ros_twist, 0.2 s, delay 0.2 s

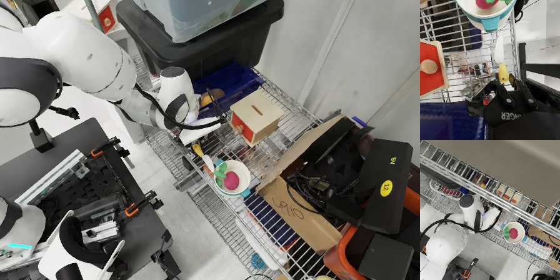R 594 -31 19, 3 -22 -98, -100 8 -5, 34. Camera 367 -444 855, 30 42 -86, 81 -58 0

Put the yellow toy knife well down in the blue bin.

twist: {linear: {x: 0.000, y: 0.000, z: 0.002}, angular: {x: 0.00, y: 0.00, z: 0.00}}
gripper: {position: 0.043}
